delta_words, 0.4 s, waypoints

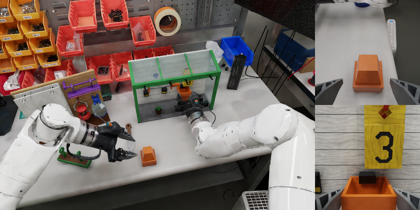R 103 692 719, -20 5 98, 98 0 20, 55. L -112 674 425, 73 67 13, 17 0 -99, 54. Camera 774, -3 73 69, 100 3 0

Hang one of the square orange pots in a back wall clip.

R left 1 down 6 tipaway 4 tipleft 1 close 41 L right 0 tipaway 0 open 1
